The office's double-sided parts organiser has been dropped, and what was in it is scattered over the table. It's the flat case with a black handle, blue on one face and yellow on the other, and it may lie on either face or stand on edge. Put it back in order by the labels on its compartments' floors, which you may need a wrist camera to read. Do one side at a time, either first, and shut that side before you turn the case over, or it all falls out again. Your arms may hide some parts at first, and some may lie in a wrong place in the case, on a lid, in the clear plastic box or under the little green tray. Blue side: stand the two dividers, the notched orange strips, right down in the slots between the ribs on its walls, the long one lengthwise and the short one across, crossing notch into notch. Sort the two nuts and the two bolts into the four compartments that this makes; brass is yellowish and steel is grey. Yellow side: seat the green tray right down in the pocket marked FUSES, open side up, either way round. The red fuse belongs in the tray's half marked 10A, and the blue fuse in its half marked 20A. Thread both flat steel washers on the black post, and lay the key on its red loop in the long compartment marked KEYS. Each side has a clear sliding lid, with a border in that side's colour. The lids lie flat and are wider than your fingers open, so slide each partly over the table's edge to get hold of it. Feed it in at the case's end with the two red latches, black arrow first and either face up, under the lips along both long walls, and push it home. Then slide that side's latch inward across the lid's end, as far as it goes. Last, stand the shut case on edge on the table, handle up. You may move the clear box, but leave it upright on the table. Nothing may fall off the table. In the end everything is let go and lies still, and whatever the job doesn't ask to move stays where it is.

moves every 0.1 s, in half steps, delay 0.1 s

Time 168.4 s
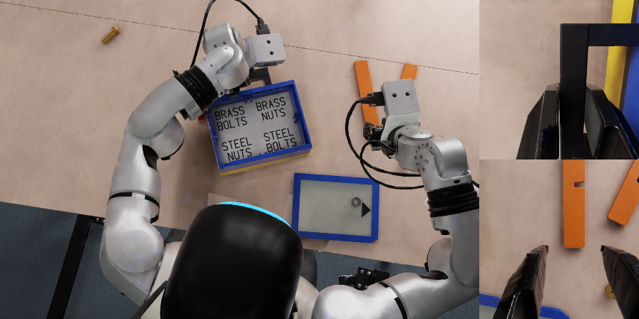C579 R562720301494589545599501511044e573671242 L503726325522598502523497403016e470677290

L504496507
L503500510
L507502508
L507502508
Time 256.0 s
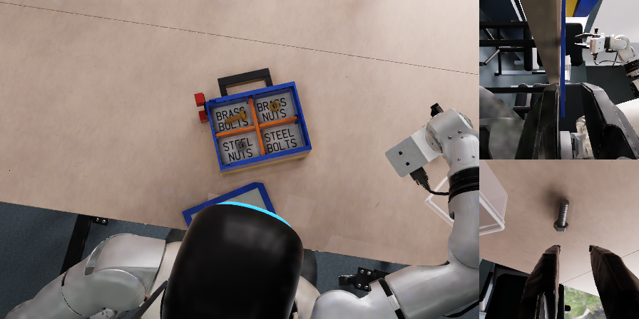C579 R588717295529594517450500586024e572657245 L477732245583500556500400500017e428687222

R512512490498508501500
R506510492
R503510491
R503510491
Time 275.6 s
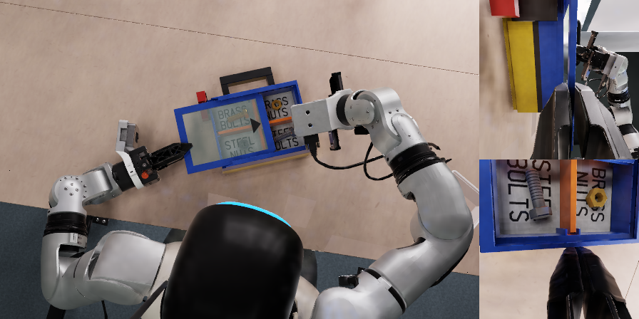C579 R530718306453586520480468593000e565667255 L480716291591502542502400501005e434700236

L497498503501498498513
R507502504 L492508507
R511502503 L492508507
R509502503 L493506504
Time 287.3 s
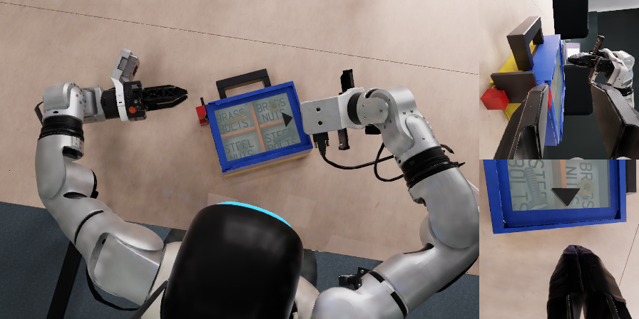C579 R534712305452585522486468594000e568664251 L478710313598511515512401490033e435687272

R565490468489540512500 L484508496533520532500
R567498465489542512500 L489510499531518532500
R567498467491544511500 L490508501533518532500
R570498468491544511500 L495508506533518532500
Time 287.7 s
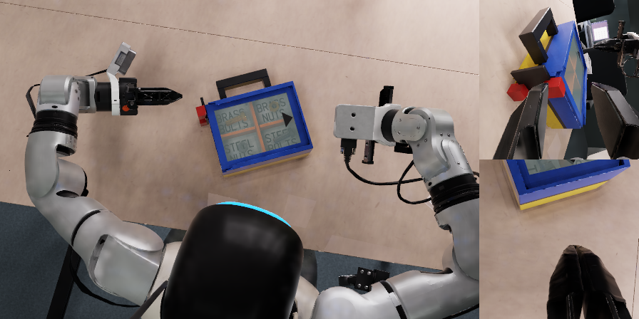C579 R546710299453584528511474596000e574661242 L475711312596526507527408470034e433683272

R572498468491544511500 L498508507533518532500
R572498468491544511500 L505508511533520532500
R573498465491544511500 L508508514535520531500
R573498465491544513500 L519510521535520531500
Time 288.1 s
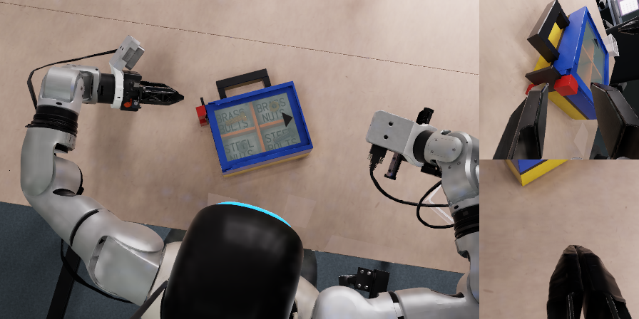C579 R558710293456582535537481591000e576659233 L476711313591541503537421450034e433681273

R576498467491546511500 L526510524535518531500
R576498467489546512500 L536510529536520529500
R579500466489546512500 L542512527533520528500
R582504461487546512500 L541512532534520529500
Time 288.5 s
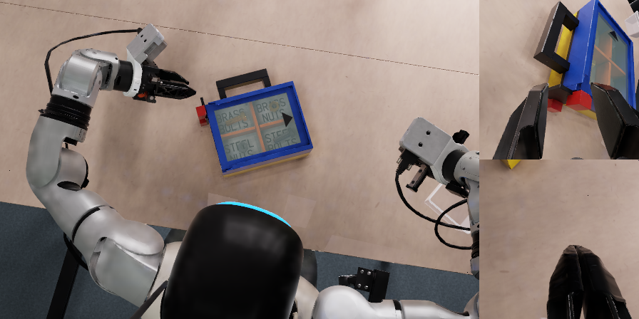C579 R569709288459581542559488580000e577657227 L481712317584554502541440431034e435680276

R583504458486548510500 L541512532534520529500
R580502459488546510500 L537512526532520530500
R574504461488542510500 L532512522529518527500
R559504467490534507500 L524510516522514523500
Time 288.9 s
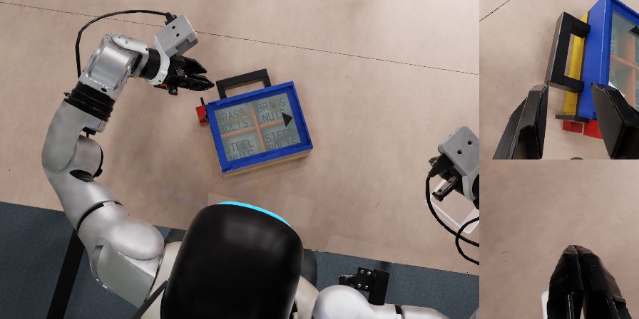C579 R581709282465581546577497564000e577656223 L488713321575566503539460417034e440679281

R539504478493522504500 L525508513523516527500
R524504484496512501500 L527508513524516530500
R517506487496508499500 L521506508518512524500
R513506488498506499500 L517508507516512524500
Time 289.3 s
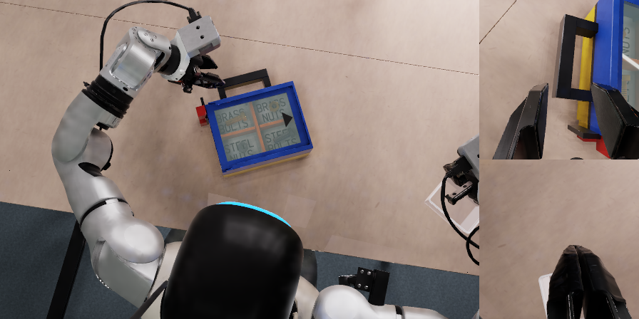C579 R586709280467581548583501556000e576656223 L492714323565576505535475410034e444678284

R511506488496504499500 L517506507516510524500
R511504488 L519504507516512524500
R510502493 L512502507512508517500
R507502496 L511502507512508517500
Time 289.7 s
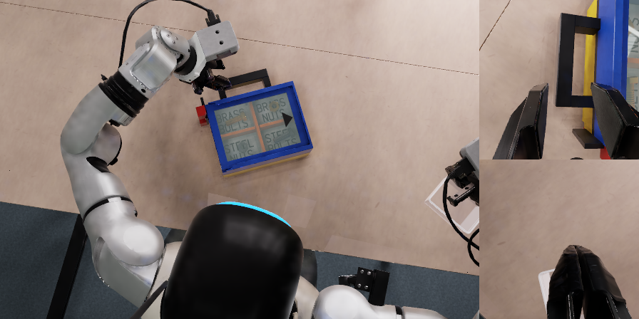C579 R587709279468582548584501554000e576656222 L495716323555583506531485406034e448677286

R505502496 L514502506514508519500
R501502498 L518502505515510523500
L514500506515508521500
L509498508510504514500
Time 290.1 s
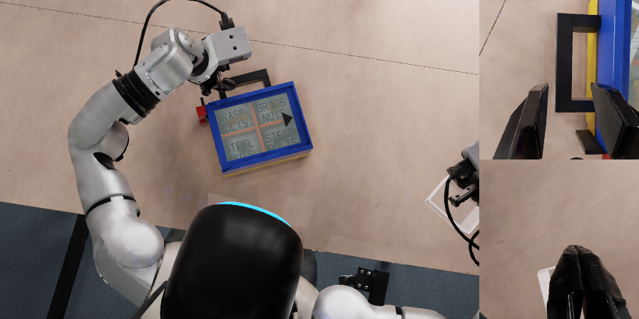C579 R587709279468582548584502554000e576656222 L497717322547588507528493404034e450676287

L502496508508502506500
L503494510507502502500
L505492509506502500500
L503494510
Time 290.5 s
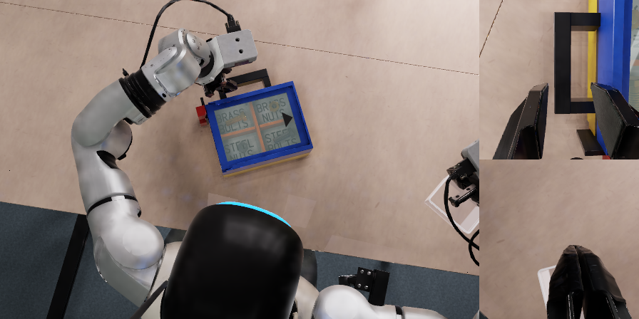C579 R587709279468582547584502554000e576656222 L498717322544590508526496404034e452675288

L502494508
L502496506
L503496503
L502498501
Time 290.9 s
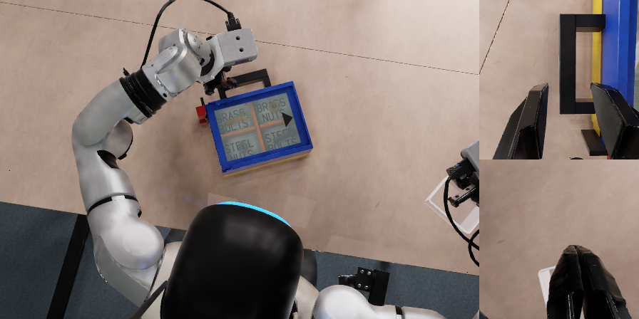C579 R587709279468582547584502554000e576656222 L497717323543590510526498404034e452675288

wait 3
L511518503
L518534505
L516536506
L508534506
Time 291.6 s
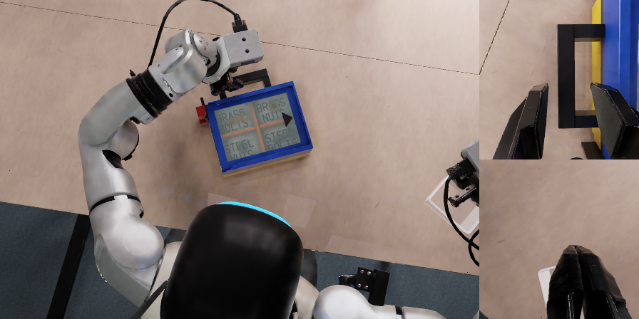C579 R587709279468582547584502554000e576656222 L501719324545589510525498403034e454677288

L507532504
L509532502
L500522500
L500520500
